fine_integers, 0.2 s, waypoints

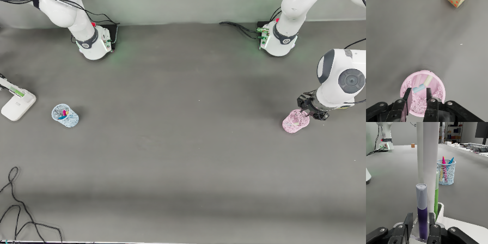R 277 -908 96, 19 93 -32, 98 -20 0, 26. L 460 536 149, -13 12 -98, 71 71 -1, 23. Camera 832 34 1057, -34 -4 -94, -1 100 -4
27710,-90829,9572,-16173,-13267,-11590,2567,46020,53600,14928,-11344,-27467,-925,2321

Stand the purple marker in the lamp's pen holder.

27222,-92881,10952,-16124,-13274,-11624,2568,46045,53597,14937,-11341,-27468,-909,2325
